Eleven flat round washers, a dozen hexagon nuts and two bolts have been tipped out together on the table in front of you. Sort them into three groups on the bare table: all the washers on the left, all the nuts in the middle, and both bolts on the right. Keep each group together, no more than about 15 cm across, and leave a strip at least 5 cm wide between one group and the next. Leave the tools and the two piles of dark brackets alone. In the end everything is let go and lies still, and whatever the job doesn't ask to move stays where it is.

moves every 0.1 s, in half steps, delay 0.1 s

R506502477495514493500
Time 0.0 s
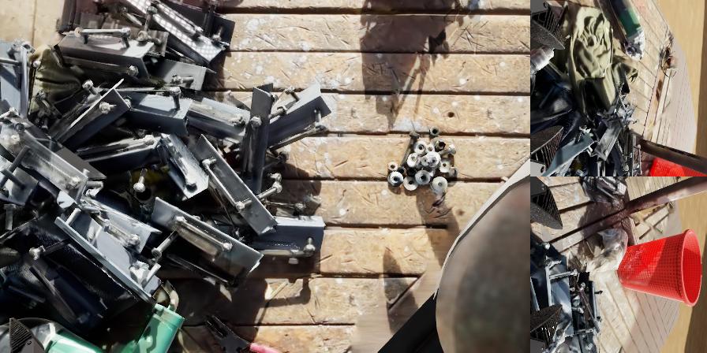C579 R556700388429557541551501586093e639651284 L419702250471559575593498537093e523658194

R513504454490528487500
R514504411484542482500e487482426
R521510389477554477500e501476437
R517518368470550479500
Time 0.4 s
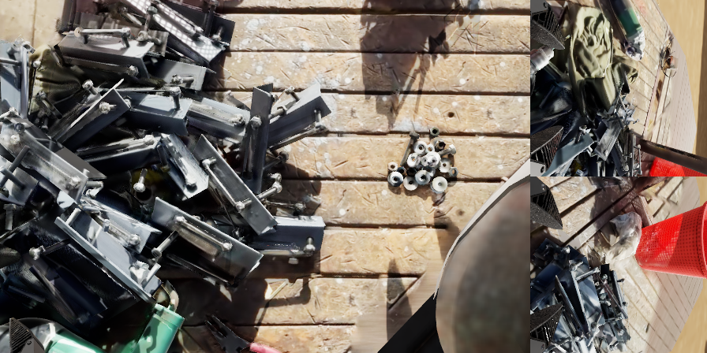C579 R561702378449569552572500570093e637650276 L419702250471559575593498537093e523658194

R521524369469548478500
R528536364465544477500
R534544354459542478500
R538558342455532477500e521482486
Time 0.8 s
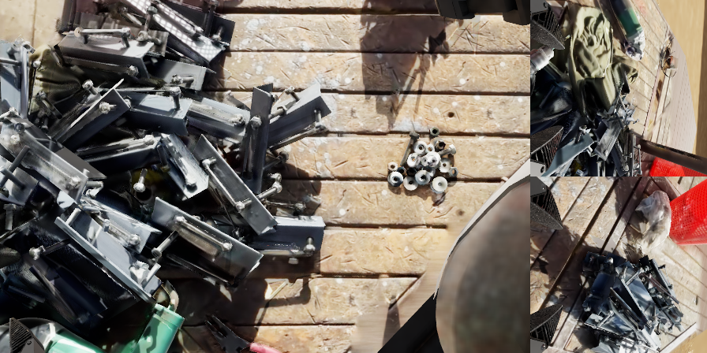C579 R564707357473583549589501546093e638647271 L419702250471559575593498537093e523658194

R541566338453522479500e522480485
R536572350456508481500
R533570368461498485500
R529572375463490486500e514492501
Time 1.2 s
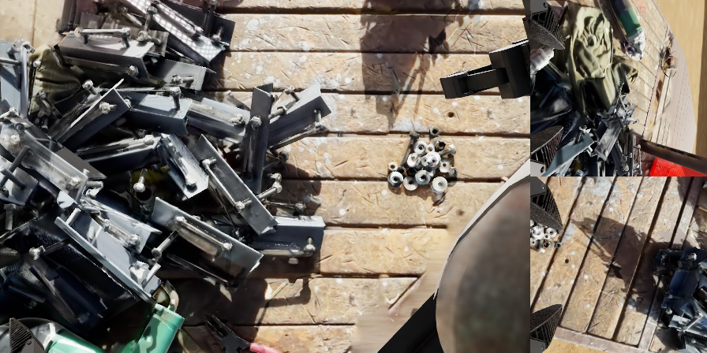C579 R572719328491596525594500534093e641644268 L419702250471559575593498537093e523658194

R531576377464486484500e518498516
R525562403473486486500
R514546430479488491500
R506522467490494497500e511504521
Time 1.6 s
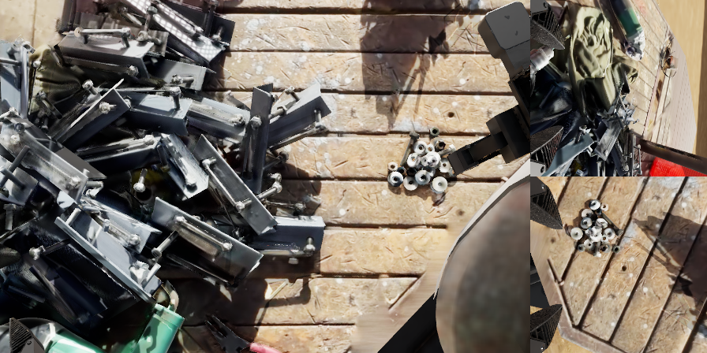C579 R577732306499600503591500542093e642644269 L419702250471559575593498537093e523658194

R502508491e514500518
hold
hold
hold
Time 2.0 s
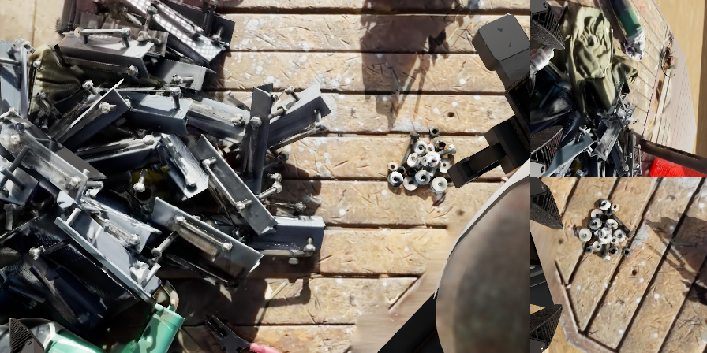C579 R577734303500600500590500543093e644645272 L419702250471559575593498537093e523658194

hold
R492504497500486500460
R482506494500472500460
R465510493500454500460
R453512491502442501460e487540607
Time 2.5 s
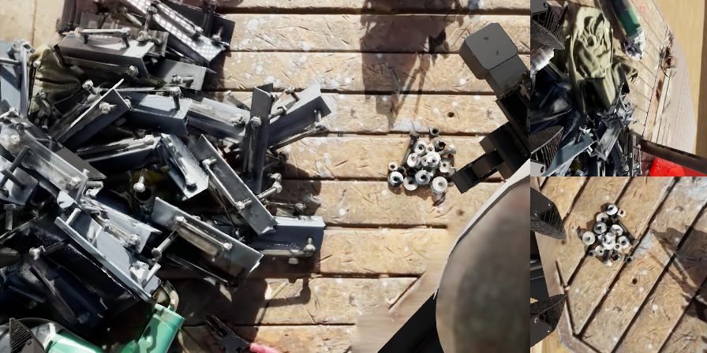C579 R576735302501600499583500556064e643647277 L419702250471559575593498537093e523658194

R445514492502436501471e480540622
R452516490502432501481
R457510494500448503492
R468506498502464501500
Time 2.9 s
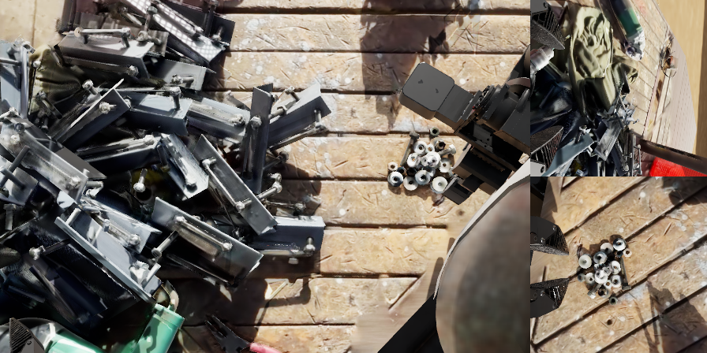C579 R567738299500600500552500586029e638654295 L419702250471559575593498537093e523658194

R483504499500482500500e483508545
R490502500500494500500e496502535
R501502506
hold
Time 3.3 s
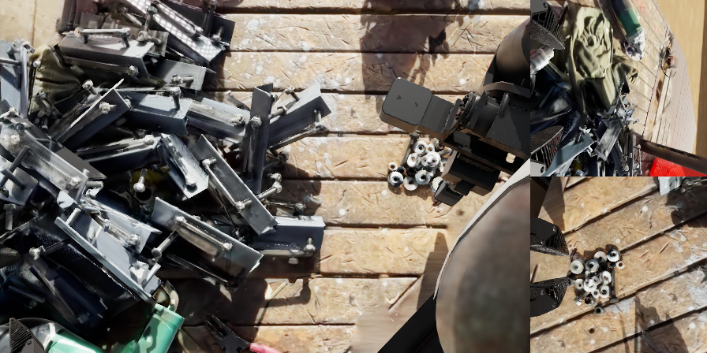C579 R564739299500600500541500591028e634656303 L419702250471559575593498537093e523658194

hold
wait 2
R498528499500508500500
R498556499500516500500
R506542499501510498500e506496518
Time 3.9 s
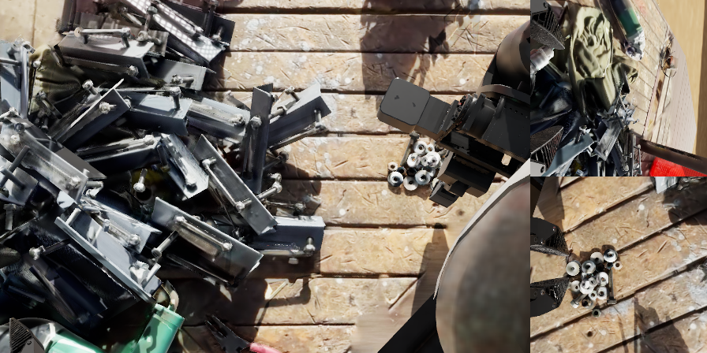C579 R563742299499600500545500589028e634656303 L419702250471559575593498537093e523658194

R508524499e504496524
R503522502
R502520501
R502514501
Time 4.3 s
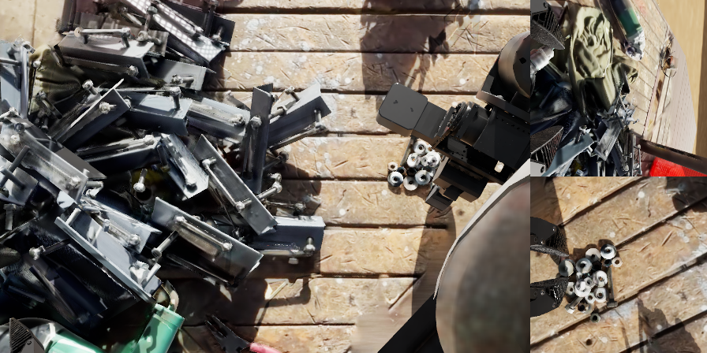C579 R564748299500600500547500588028e635655306 L419702250471559575593498537093e523658194

R502508501500500500482
R502504501500500500482
R502500501500500500486
R501502498500500500490
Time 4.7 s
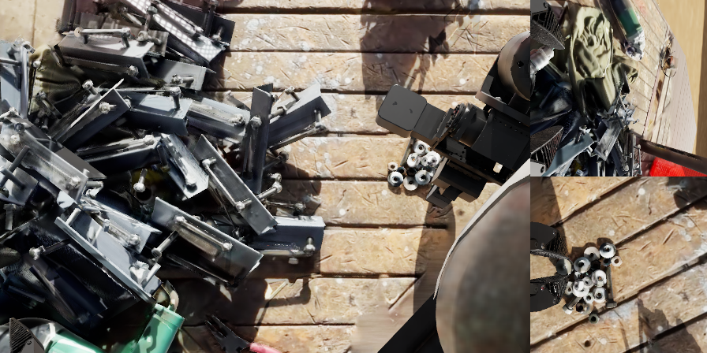C579 R564749299500600500547500588020e634655306 L419702250471559575593498537093e523658194

R501502498500500500490
R502502501501500498490
R502488501
R502476501
R498450499
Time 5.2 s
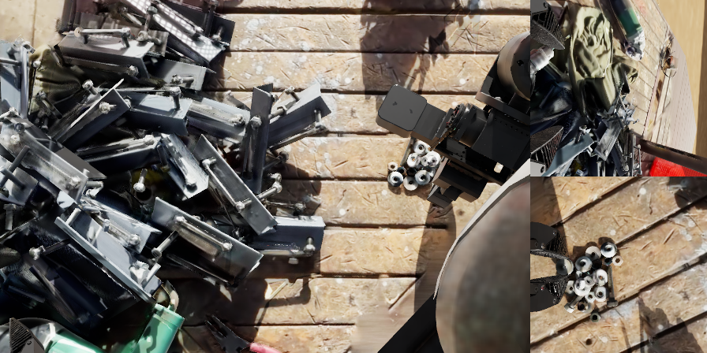C579 R564748299501600501547499588020e635655306 L419702250471559575593498537093e523658194

R498434499e513494500
R496458499e508496506
R500488503
hold
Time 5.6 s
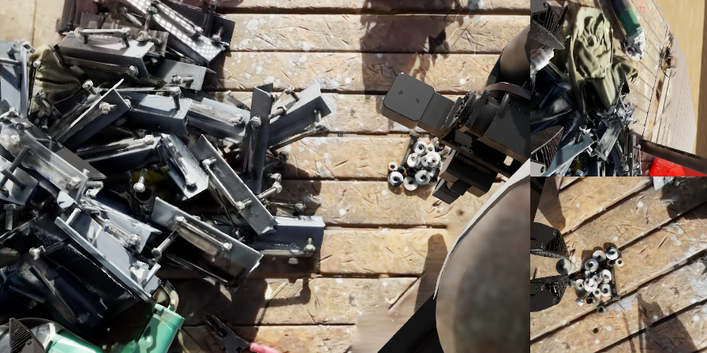C579 R564739299500600500547500588020e635655305 L419702250471559575593498537093e523658194

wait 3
R480502480500502500490
R460504461500506500490
R426510426499512502490
R408516410499514502490
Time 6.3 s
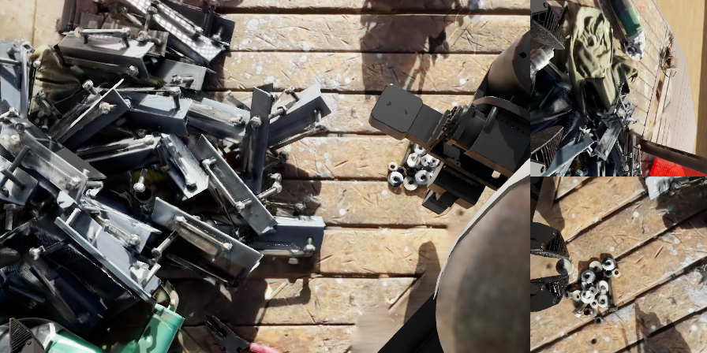C579 R559740294501600501551499586020e631657301 L419702250471559575593498537093e523658194

R398508394496514502490e416520442
R398502400497514500490e414512450
R399500402500514500490
R400498401500514500490
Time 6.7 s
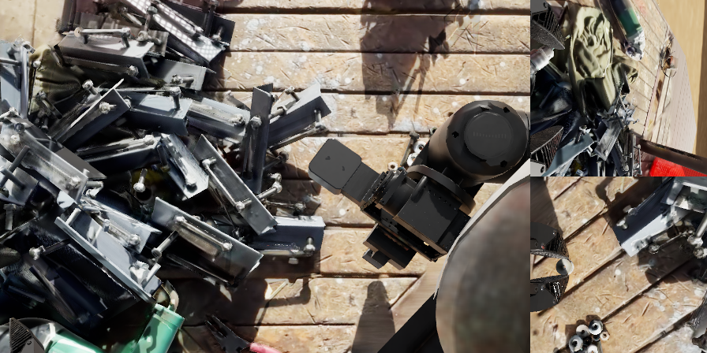C579 R539742275500600500560500580020e615660291 L419702250471559575593498537093e523658194

R421514420500510500490
R443534450502502501490
R473538479
R491532498
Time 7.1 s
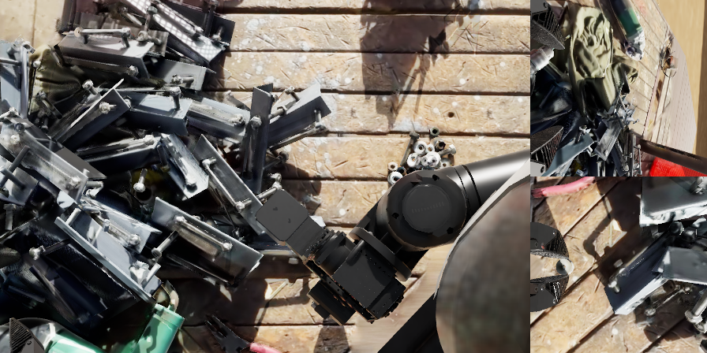C579 R525745261500600499567501575020e600661294 L419702250471559575593498537093e523658194

R499520502503498500514e484500523
R499508502503500500506e487500523
R498502503
hold
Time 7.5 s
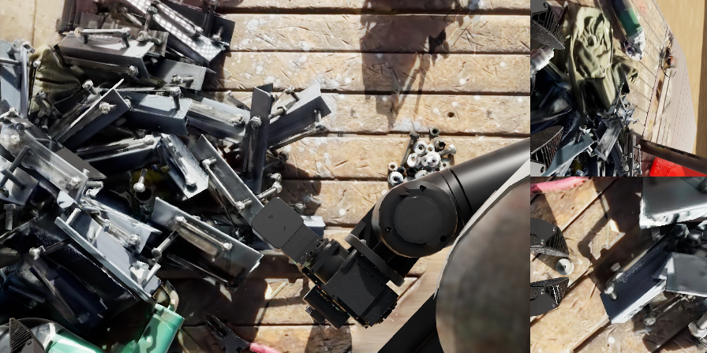C579 R524749261500600500566500575027e597661298 L419702250471559575593498537093e523658194

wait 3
R500498500
R501496498
R500496497500500500484
R500498497498500499484e497500510
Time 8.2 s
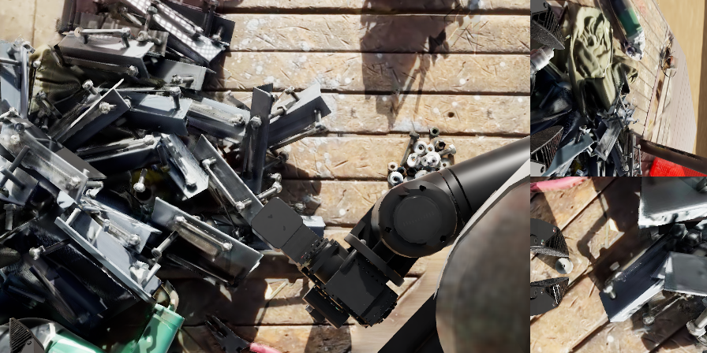C579 R524748261500600501566499575025e597661299 L419702250471559575593498537093e523658194

R500500497497500500487e497500510
R499500504502500501490
R502500501502500501490
R501500498500500500490
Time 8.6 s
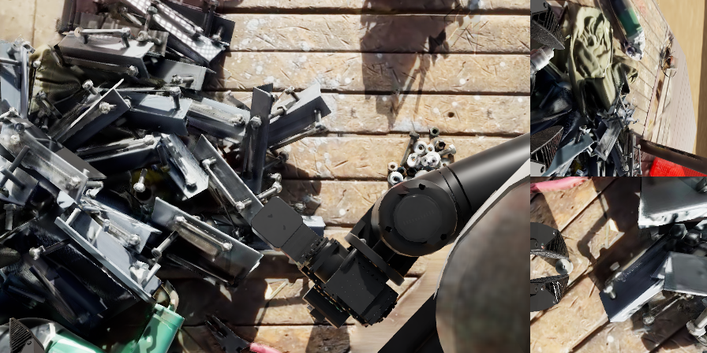C579 R524748261500600500566500575020e597661300 L419702250471559575593498537093e523658194

R498488499
R498476499
R498482499
R500494500e500500510
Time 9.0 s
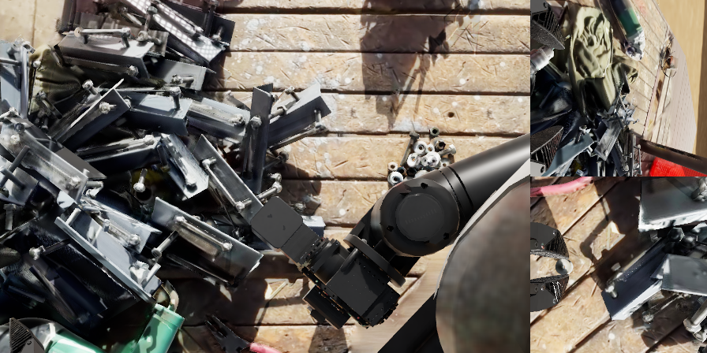C579 R524746261500600500566500575020e597661300 L419702250471559575593498537093e523658194

Re499500512
hold
hold
hold
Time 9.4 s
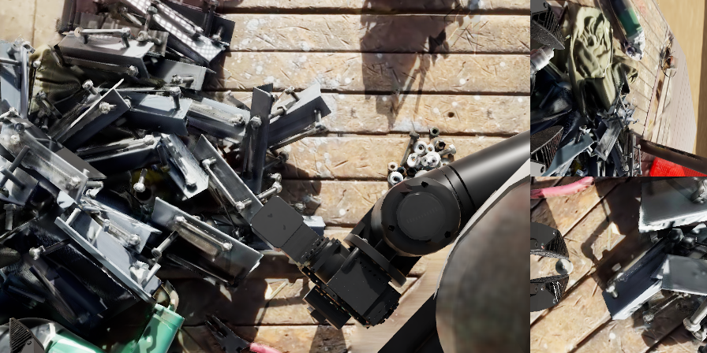C579 R524745261500600500566500575020e597661301 L419702250471559575593498537093e523658194

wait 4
R500506500
R500512500
R502516501
R500512500
R498508499e488498519
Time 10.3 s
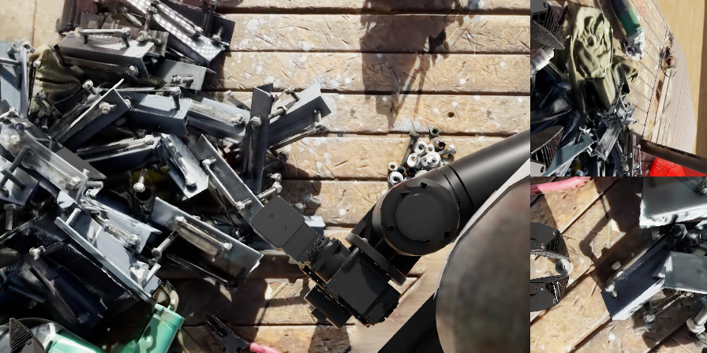C579 R525748261500600500566500575020e596661301 L419702250471559575593498537093e523658194

R497506498e485498522
R498506503500498500514
R502504501500498500505
hold
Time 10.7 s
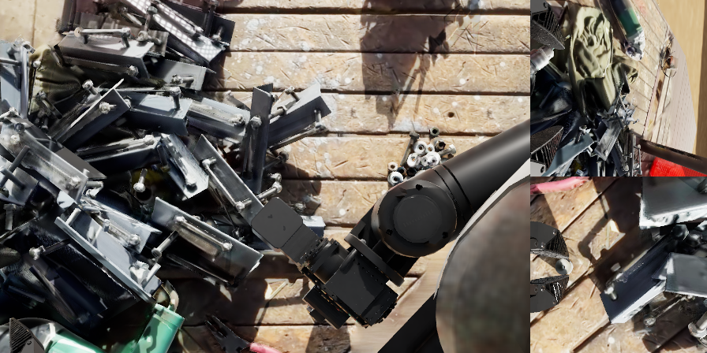C579 R524749261500600500566500575024e594661304 L419702250471559575593498537093e523658194

hold
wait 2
R500498500
R500494500
R500494500
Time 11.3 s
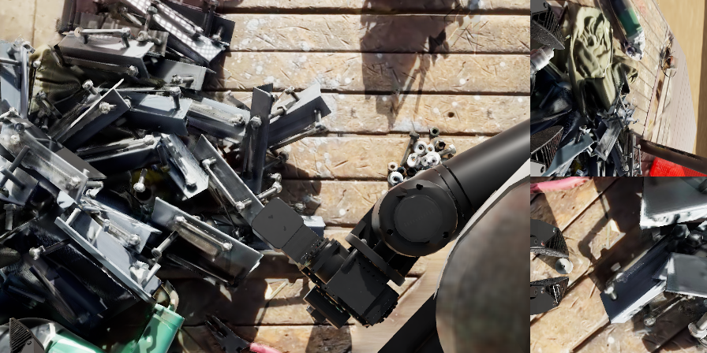C579 R524748261500600500566500575025e595661304 L419702250471559575593498537093e523658194

hold
hold
hold
R500500500500502500485
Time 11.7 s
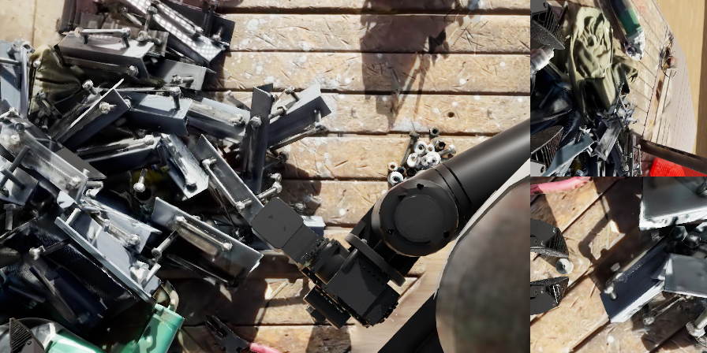C579 R524748261500600500565500576025e595661304 L419702250471559575593498537093e523658194

R500500500500502500485
R500500500500500500488
R500500500500500500490
R500500500500500500490
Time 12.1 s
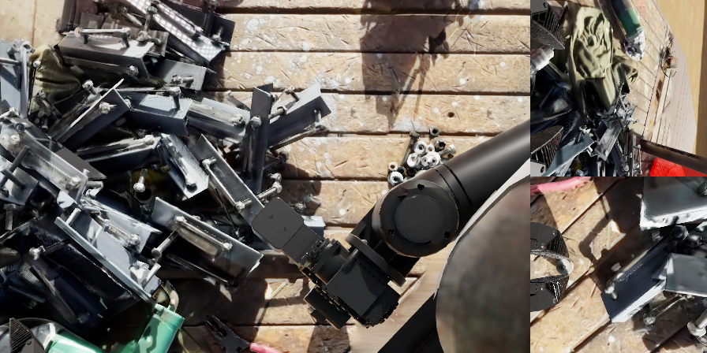C579 R524748260500600500566500575020e595661304 L419702250471559575593498537093e523658194

R499500502500500500490
R500490500
R500478500
R498484499
R500494497
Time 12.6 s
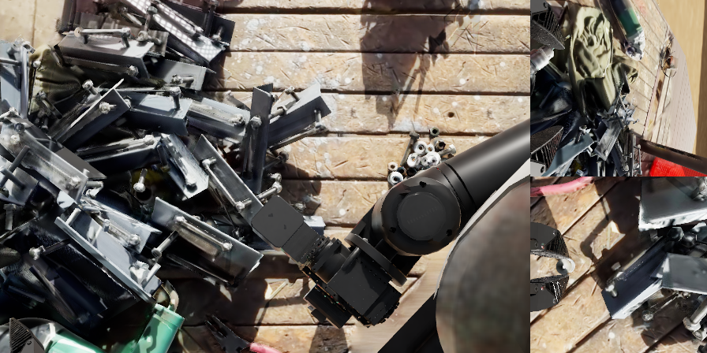C579 R524745261500600500566500575020e595661304 L419702250471559575593498537093e523658194

hold
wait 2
R513502493
R523504487
R527506485
